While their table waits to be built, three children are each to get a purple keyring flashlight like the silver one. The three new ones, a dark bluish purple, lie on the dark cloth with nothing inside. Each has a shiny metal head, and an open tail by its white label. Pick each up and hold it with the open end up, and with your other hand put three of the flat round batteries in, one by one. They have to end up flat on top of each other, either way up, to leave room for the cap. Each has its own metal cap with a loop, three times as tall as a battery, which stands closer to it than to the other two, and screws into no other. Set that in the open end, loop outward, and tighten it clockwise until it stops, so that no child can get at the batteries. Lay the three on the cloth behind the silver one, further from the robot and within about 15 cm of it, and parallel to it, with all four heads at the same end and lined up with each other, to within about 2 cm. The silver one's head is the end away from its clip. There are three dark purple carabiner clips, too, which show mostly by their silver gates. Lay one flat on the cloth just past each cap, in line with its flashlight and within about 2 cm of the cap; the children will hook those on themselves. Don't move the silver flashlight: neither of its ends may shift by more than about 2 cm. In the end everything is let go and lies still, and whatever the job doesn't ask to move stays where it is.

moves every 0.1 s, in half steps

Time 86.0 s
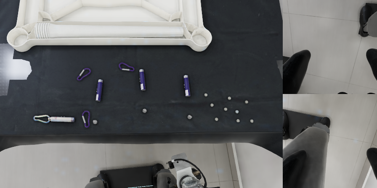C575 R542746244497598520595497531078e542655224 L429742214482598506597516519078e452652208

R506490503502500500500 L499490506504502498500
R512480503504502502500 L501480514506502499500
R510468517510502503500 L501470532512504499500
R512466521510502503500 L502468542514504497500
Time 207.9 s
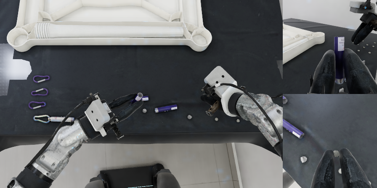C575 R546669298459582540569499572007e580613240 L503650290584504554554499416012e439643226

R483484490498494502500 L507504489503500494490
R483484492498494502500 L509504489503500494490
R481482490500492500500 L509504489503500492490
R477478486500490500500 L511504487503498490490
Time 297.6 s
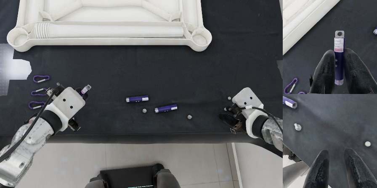C575 R561675287457579543576505565019e583605233 L469659296542557570571527435012e427630224

R541510516501502486500 L490502503496488502490
R529516517501502490500 L487502505494484499490
R520520518501502492500 L487502505494480499490
R514524519501502494500 L485502507494476497490
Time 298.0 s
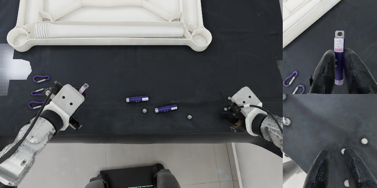C575 R563679289460581542575503566019e583609234 L467660297536560572577524442012e429632225

R518520518503502492500 L485500505494478499490
R519510514503502494500 L481502508492470497490
R519500512503502494500 L479504510488462497490e533534517
R517496510 L475508510486456497490
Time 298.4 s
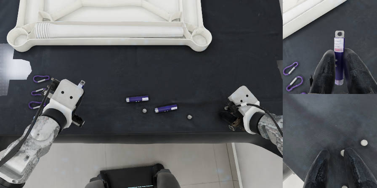C575 R563681290460582542575502566019e582612235 L465660299524563574588519456012e433636227

R515496507 L471508507484456498490
R515496507 L467510507484454498490
R515496507 L469512507484454495490
R512496505 L469514505484454495490
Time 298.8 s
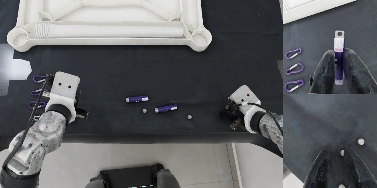C575 R564681290462582542575501566019e582612235 L462661301506568573597513480012e443643232

R508496505 L471512505486456495490
R504498502 L475512506487456493490
R502498502 L477514506487456493490e550508523
L478514504487456493490e542502522
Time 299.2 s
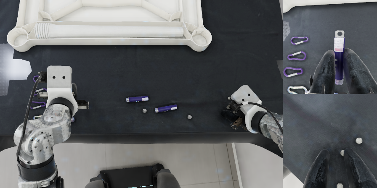C575 R565681291462582542576501565019e582612235 L458663302490573568599507507012e455646236

L484512504489458491490
L493512507491458487490
L489510509491458489490
L487510509493458489490
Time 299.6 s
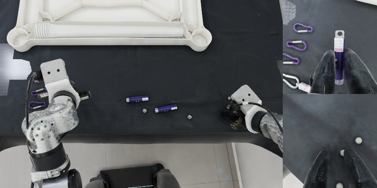C575 R565681291462582543576501565019e582612235 L456665304480578559594499533012e462645240

L485508509493456491490e523490516
L487508509493456491490e521490516
L495506512495458489490
L497506512497460488490
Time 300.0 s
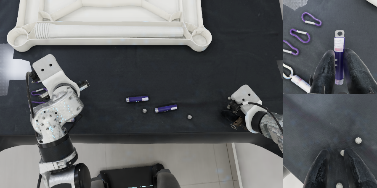C575 R565681291462582543576501565019e582612235 L453667305473582550583494555012e466644242

L493506511499458490490
L493504511501458490490
L495504512503458490490
L495502514503458490490
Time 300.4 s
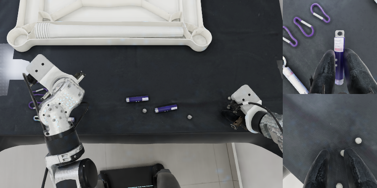C575 R565681291462582543576501565019e582612235 L451670306467586539561488578012e470642245

L495502514505458490490e530480519
L495502514505458490490e530478519
L493502513505458492490
L489500515505458492490
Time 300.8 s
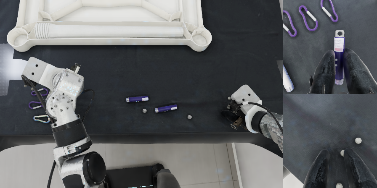C575 R565681291462582543576501565019e582612235 L450672307465589530536483592012e474638248

L495500516507460493490
L496500516507460493490
L496500518507462493490
L496496516506476497490
